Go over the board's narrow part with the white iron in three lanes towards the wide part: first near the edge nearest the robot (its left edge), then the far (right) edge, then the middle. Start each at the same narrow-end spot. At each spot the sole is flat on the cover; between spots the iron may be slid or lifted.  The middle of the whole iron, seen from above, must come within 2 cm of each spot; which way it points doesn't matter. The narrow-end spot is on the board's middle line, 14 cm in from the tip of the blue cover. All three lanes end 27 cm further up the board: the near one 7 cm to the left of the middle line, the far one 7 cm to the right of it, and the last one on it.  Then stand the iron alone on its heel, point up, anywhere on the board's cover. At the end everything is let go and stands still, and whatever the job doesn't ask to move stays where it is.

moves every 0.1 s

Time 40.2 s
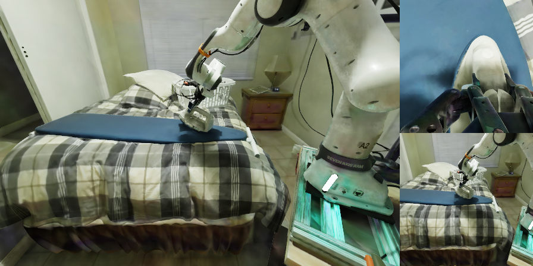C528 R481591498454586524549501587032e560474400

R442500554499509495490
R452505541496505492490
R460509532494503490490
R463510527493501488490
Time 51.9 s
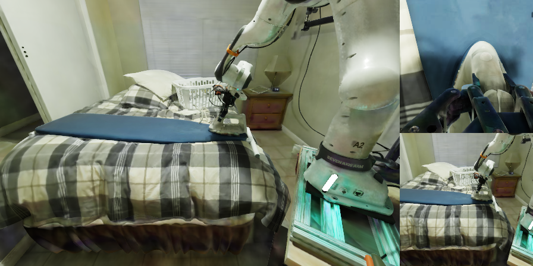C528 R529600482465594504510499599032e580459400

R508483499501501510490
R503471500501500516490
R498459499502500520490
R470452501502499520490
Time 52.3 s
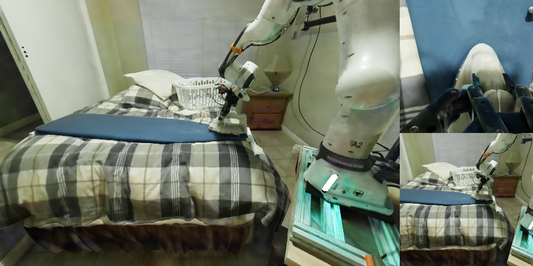C528 R531597482456590506512500599032e582458400

R442446503502499520490
R401446506502498517490
R369447509502498515490
R355452515502499511490
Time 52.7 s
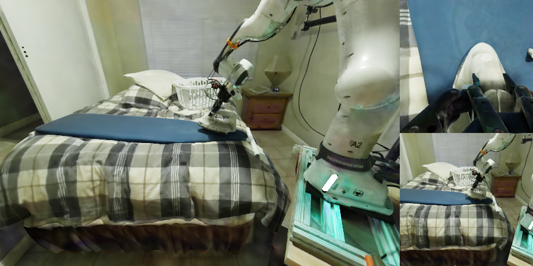C528 R509590482446584505510501599032e580459400

R352460520502500508490
R373469524503501505490
R392474526503502505490
R426477526503502505490
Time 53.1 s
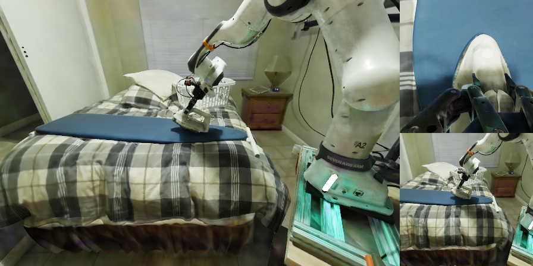C528 R475587482444583504509501600032e567469402

R451476526503502504490
R471476524502502503490
R479477519502501503490
R481481514502500501490
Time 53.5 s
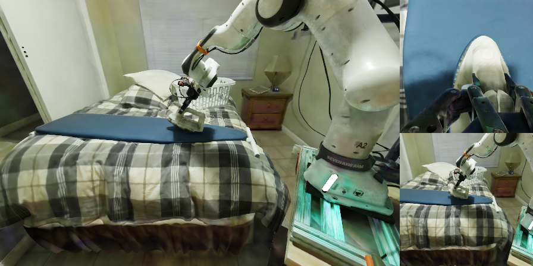C528 R468588486444583506511501599032e563474403

R481486510501499500490
R479492509501499497490
R478498509501499495490
R476506509500499491490
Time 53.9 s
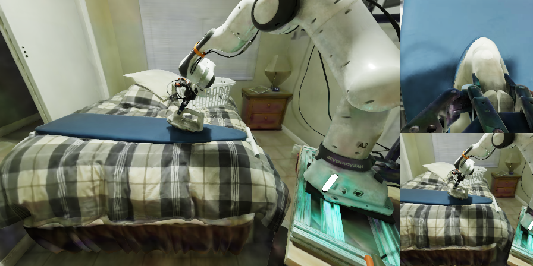C528 R466591487449586506511500599032e560477403

R475512509499499488490
R475516509499499486490
R475520509499500484490
R481514508499500489490
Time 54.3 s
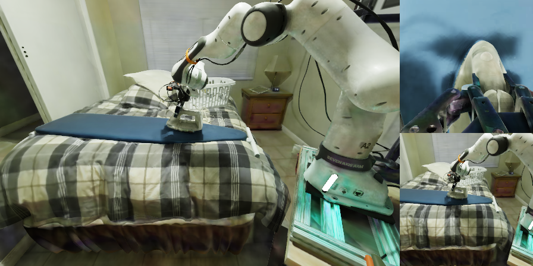C528 R460596487462592505511499599032e553485401

R487508508499500493490
R493501507
R494500506
R494499506
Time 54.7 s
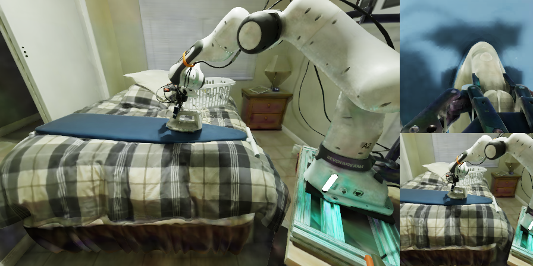C528 R459597488466594504511500599032e550489401

R494499506
R494499506
R494499506
R494499506
R494499506
R494499506
R494499506
R494499506
R497503503
R500507500
R500507500
R500507500
R500492500501499502490
R500478500501499504490
R494464498502500511490
R488450496503500518490
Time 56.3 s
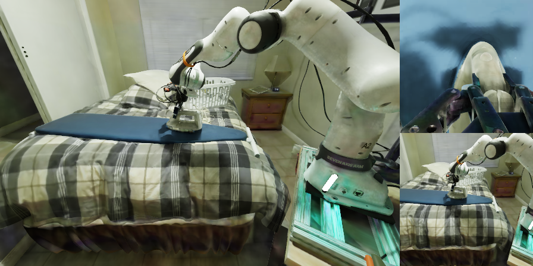C528 R459597488464593505512500599032e551488401

R475439490503501525490
R464428484504502529490
R455427479504503532490
R451429475505504533490
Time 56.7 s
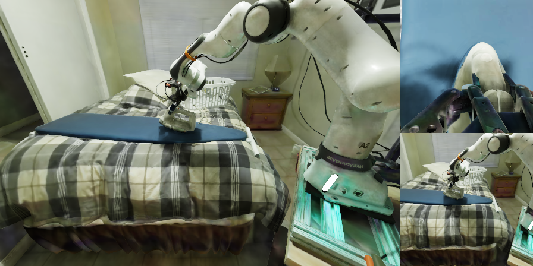C528 R450589486442581510516499599032e555483403

R458435478506505534490
R470442485506504531490
R482449492505503524490
R494454499505503522490
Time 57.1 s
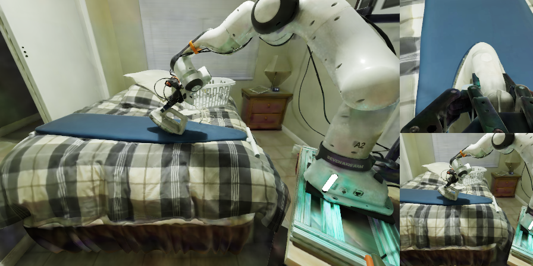C528 R443583480424563515520501598032e560482407

R499457503506504519490
R503459502506505522490
R501460502506504519490
R512463498507504523490
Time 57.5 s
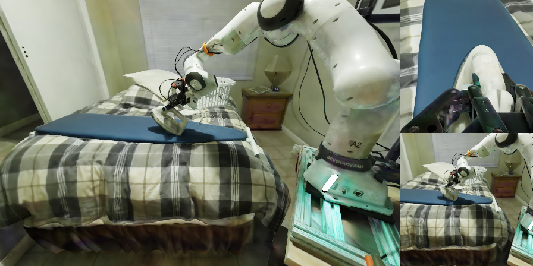C528 R445580480416549522525500597032e567481412

R525466495509505527490
R539468491510507531490
R551473488510508531490
R559481483510508530490
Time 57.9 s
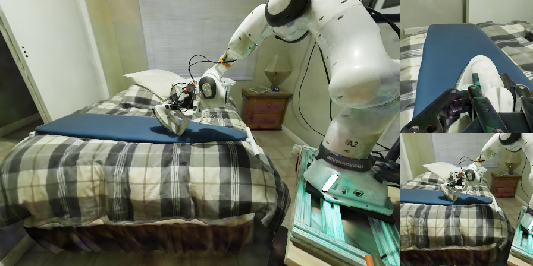C528 R452575479406519529529500596032e575477415

R562490479510508528490
R562500478508508525490
R561510478507507522490
R558519479504506514490
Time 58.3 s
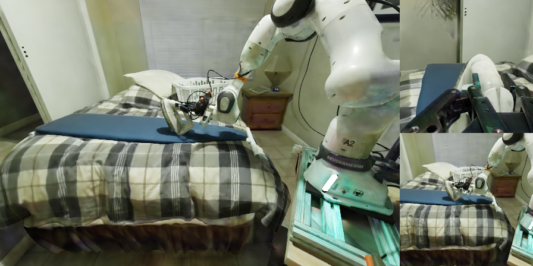C528 R467571474407487534535499594032e583477419

R554527480502505508490
R551532480499503500490
R549535480498502496490
R546533481498501493490
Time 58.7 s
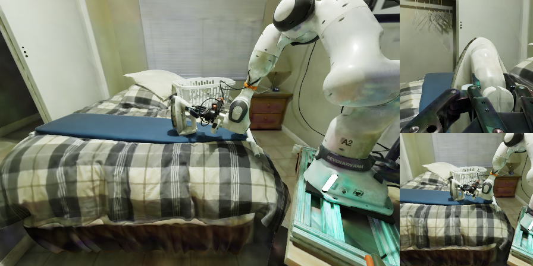C528 R482575468409481536537501593032e588479422

R543529482498501491490
R534520486498501491490
R525510488498500492490
R514504492500500493490
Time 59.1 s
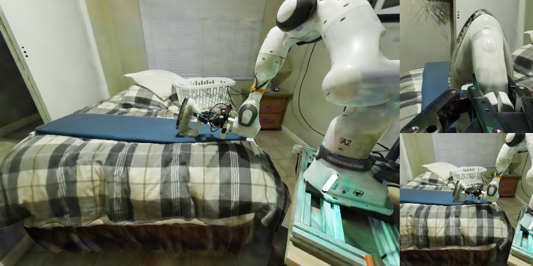C528 R492581465409486538538502592032e592478423

R506499495501499494490
R504499496501499495490
R504499497501499495490
R504499497501499495490
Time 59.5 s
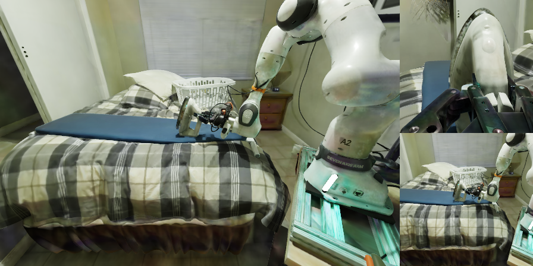C528 R492581464409487538538502592032e592478422

R504499497501499495490
R504499497501499496490
R504499498501500496490
R503499498
